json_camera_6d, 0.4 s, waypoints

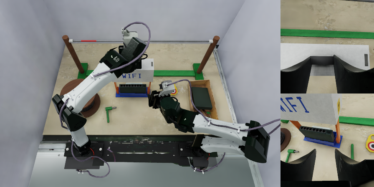R 64 3 868, -36 -68 64, 92 -16 35, 40. L -43 -154 822, 1 -43 90, 100 -1 -1, 46. Camera 957, 1 -48 -88
{"right": {"position": [0.064, 0.003, 0.868], "rotation": [0.132, -0.712, -0.690, 0.924, -0.164, 0.346], "gripper": 0.040}, "left": {"position": [-0.043, -0.154, 0.822], "rotation": [-0.010, -0.902, -0.432, 1.000, -0.006, -0.011], "gripper": 0.046}}

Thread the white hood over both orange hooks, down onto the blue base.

{"right": {"position": [0.064, 0.003, 0.868], "rotation": [0.132, -0.712, -0.689, 0.923, -0.165, 0.347], "gripper": 0.040}, "left": {"position": [-0.035, -0.132, 0.859], "rotation": [0.011, -0.903, -0.430, 1.000, 0.007, 0.011], "gripper": 0.000}}
